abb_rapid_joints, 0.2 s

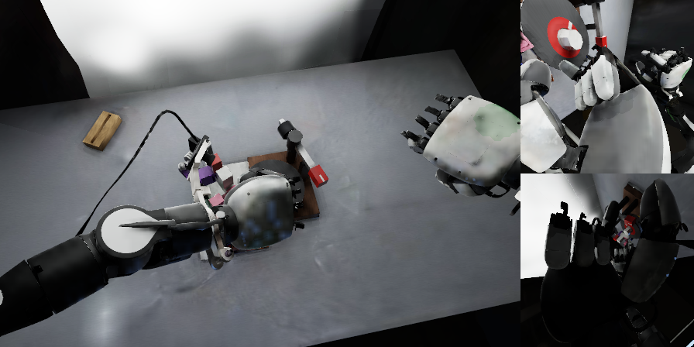R joints -51 -25 47 -18 38 -64, 418 -279 187, 11 29 -95, -77 -58 -26, 33, tips 43 104 69, 46 45 74, 27 74 4, 40 74 -9, 51 73 -27. L joints 24 -70 57 104 -18 17, 413 3 119, 0 -1 -100, 2 -100 1, 14, tips 36 -93 68, 35 -52 68, 12 -75 5, 24 -77 -10, 38 -77 -26. Camera 224 18 640, 42 -7 -90, -16 -99 0
T_ROB_R: MoveAbsJ [-50.8,-24.7,46.8,-17.5,37.9,-64.2], vmax, fine, tool0;
T_ROB_R: g_MoveTo 33.4;
T_ROB_R: Set_thumb [42.7,103.6,69.5];
T_ROB_R: Set_index [45.6,44.5,74.1];
T_ROB_R: Set_middle [26.8,74.3,4.5];
T_ROB_R: Set_ring [40.2,74.3,-9.0];
T_ROB_R: Set_little [51.4,72.9,-27.0];
T_ROB_L: MoveAbsJ [24.0,-69.6,57.4,104.5,-18.0,17.4], vmax, fine, tool0;
T_ROB_L: g_MoveTo 13.9;
T_ROB_L: Set_thumb [35.7,-92.8,67.5];
T_ROB_L: Set_index [34.6,-52.0,68.3];
T_ROB_L: Set_middle [12.3,-74.6,4.9];
T_ROB_L: Set_ring [24.2,-76.5,-9.6];
T_ROB_L: Set_little [38.1,-77.5,-25.8];

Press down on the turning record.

T_ROB_R: MoveAbsJ [-53.1,-23.2,45.7,-13.9,39.2,-65.2], vmax, fine, tool0;
T_ROB_R: g_MoveTo 39.7;
T_ROB_R: Set_thumb [42.7,103.3,69.4];
T_ROB_R: Set_index [45.6,45.3,73.9];
T_ROB_L: g_MoveTo 19.1;
T_ROB_L: Set_thumb [35.8,-92.1,67.3];
T_ROB_L: Set_index [34.5,-52.9,67.9];
T_ROB_L: Set_little [38.0,-77.5,-25.9];
